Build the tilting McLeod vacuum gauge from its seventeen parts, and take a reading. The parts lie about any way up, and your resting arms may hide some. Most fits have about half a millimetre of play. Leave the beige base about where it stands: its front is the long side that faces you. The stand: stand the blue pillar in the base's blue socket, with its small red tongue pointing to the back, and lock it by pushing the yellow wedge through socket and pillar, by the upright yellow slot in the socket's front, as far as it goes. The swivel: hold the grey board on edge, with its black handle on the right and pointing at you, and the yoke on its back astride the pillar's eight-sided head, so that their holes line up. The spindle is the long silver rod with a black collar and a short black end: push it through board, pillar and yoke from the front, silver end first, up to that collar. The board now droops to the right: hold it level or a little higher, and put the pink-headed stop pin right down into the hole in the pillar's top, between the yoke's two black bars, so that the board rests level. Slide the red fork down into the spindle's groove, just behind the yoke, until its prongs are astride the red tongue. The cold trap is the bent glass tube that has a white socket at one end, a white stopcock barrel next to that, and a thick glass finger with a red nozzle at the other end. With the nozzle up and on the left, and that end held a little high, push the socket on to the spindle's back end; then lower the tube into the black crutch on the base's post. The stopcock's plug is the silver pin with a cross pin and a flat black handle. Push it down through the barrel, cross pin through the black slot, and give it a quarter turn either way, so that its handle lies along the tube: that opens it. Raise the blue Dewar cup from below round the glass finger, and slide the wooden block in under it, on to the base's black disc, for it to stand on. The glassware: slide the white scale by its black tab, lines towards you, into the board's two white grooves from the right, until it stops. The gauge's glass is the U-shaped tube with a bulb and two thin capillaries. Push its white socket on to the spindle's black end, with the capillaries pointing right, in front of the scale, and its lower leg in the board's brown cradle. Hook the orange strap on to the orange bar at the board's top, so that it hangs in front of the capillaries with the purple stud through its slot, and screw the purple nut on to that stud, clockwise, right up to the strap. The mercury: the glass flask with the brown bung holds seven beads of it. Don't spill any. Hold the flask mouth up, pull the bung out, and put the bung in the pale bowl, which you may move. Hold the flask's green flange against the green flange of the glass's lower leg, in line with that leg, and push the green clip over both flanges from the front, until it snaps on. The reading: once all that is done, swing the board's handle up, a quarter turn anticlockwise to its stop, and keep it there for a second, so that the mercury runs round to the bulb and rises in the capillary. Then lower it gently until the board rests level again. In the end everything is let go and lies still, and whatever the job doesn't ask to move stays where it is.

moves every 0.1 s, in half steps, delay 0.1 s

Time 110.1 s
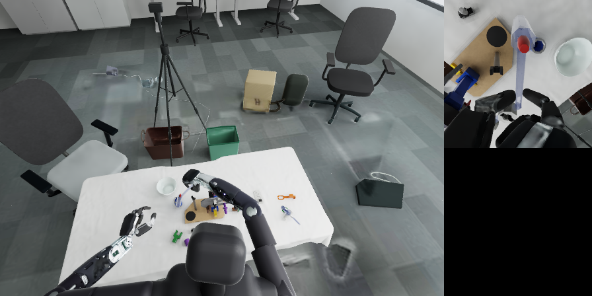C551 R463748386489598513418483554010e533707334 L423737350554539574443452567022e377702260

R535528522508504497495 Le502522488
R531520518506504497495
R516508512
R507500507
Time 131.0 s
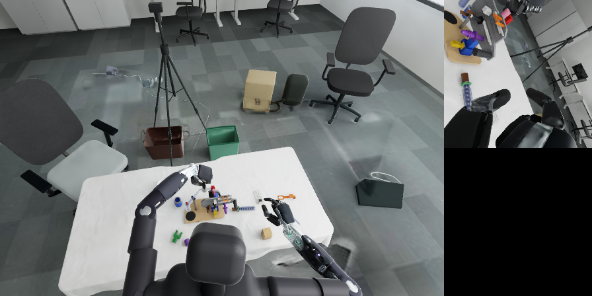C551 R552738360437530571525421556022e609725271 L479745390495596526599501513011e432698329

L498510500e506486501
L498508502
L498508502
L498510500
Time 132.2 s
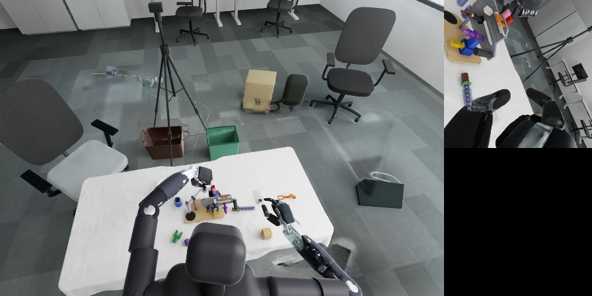C551 R552738360437530571525421556022e609725271 L479749391496596527599501513011e434696329

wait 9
L500502502
hold
hold
L500500500
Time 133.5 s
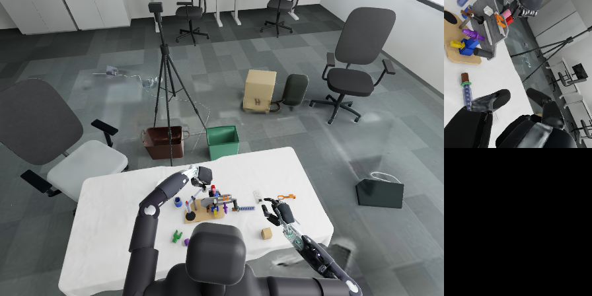C551 R552738360437530571525421556022e609725271 L479749391496596526599501513011e434696329

hold
hold
L500498500
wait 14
L500498500
L500494500
L500492500
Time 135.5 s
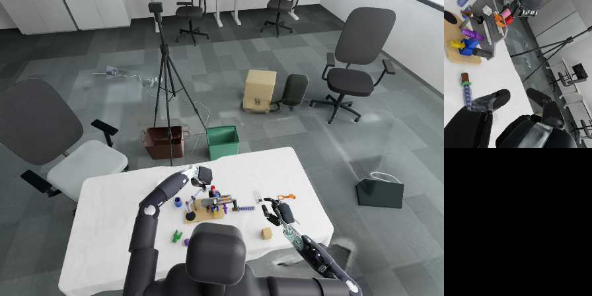C551 R552738360437530571525421556022e609725271 L479749391496596526599501513011e434695329

L500492500
L500496502
hold
hold
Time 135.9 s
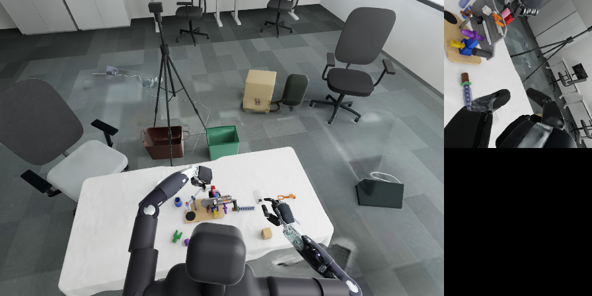C551 R552738360437530571525421556022e609725271 L479748391496596526599501513011e434695329

hold
L500498500500502500493
L500498502500506502493
L500500502498506502493
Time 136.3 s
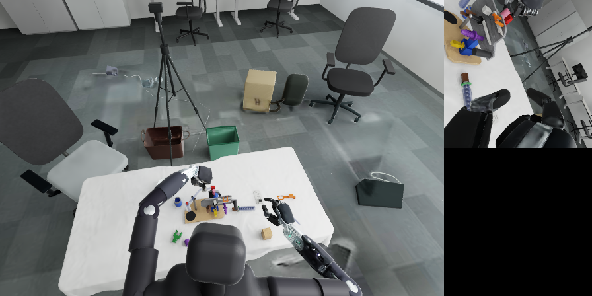C551 R552738360437530571525421556023e609725271 L479748391496597526599501512011e434695329

L500500500498506500493
L500502500500506500493
L498502500500506502493
L498502500498506502493e516488500
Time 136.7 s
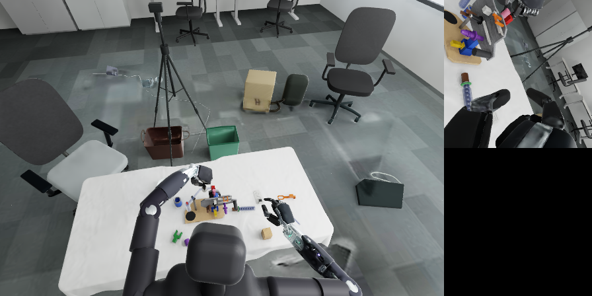C551 R552738360437530571525421556023e609725271 L479747391497597525600501507011e436695330

L500502500498506502493e518486502
L499500504500506504493
L498502502500506502493
L498506500
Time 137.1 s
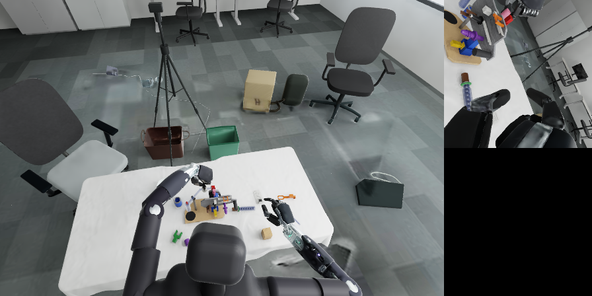C551 R552738360437530571525421556023e609725271 L479748391498597525600502503011e438694330

L498510500
L498510500
L498512500
L498512500
